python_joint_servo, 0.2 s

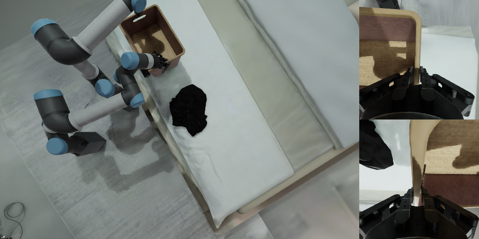R joints -117 -51 52 -129 -86 175, 278 607 662, 23 58 -78, -93 37 0, 16. L joints -100 -85 80 -73 -88 192, -59 744 661, -7 -20 -98, -93 37 -1, 14. Camera 598 327 1587, -6 6 -100, 79 61 -1
right.servo_j([-2.047, -0.898, 0.911, -2.258, -1.503, 3.063])
right.gripper.move(0.016)
left.servo_j([-1.743, -1.479, 1.390, -1.270, -1.530, 3.345])
left.gripper.move(0.014)

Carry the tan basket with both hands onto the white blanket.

right.gripper.move(0.000)
left.gripper.move(0.000)
